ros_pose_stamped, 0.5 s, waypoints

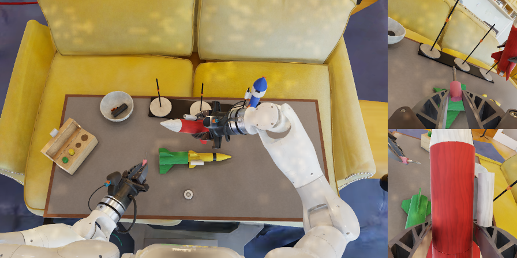R 472 2 385, 15 75 -65, 96 6 29, 42. L 351 167 328, 87 -39 -28, -21 -83 52, 13. Camera -14 3 1459, 41 0 -91, 5 -100 2
right_pose: {position: {x: 0.4715, y: 0.0019, z: 0.3845}, orientation: {x: -0.578, y: -0.700, z: -0.370, w: 0.198}}
right_gripper: {position: 0.0418}
left_pose: {position: {x: 0.3509, y: 0.1667, z: 0.3285}, orientation: {x: 0.799, y: 0.057, z: 0.526, w: 0.285}}
left_gripper: {position: 0.0127}

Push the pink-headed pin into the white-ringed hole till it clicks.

right_pose: {position: {x: 0.4715, y: 0.0018, z: 0.3842}, orientation: {x: -0.578, y: -0.700, z: -0.370, w: 0.198}}
right_gripper: {position: 0.0000}
left_pose: {position: {x: 0.3678, y: 0.0730, z: 0.3799}, orientation: {x: 0.671, y: 0.046, z: 0.529, w: 0.518}}
left_gripper: {position: 0.0000}
